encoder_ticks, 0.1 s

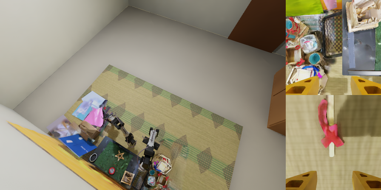R joints 76 131 70 -30 0 -13, 85 38 -109, -1 -2 -100, 100 -2 -1, 35. L joints 14 78 99 -83 5 11, 278 361 309, 48 3 -88, 2 -100 -2, 32. Camera 327 378 1814, -42 -24 -87, -49 87 0
2908,3536,2843,1702,2047,1900,35,2203,2930,3170,1101,2110,2178,32

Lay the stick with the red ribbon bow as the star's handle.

2907,3540,2842,1704,2043,1897,35,2203,2930,3170,1101,2110,2178,32
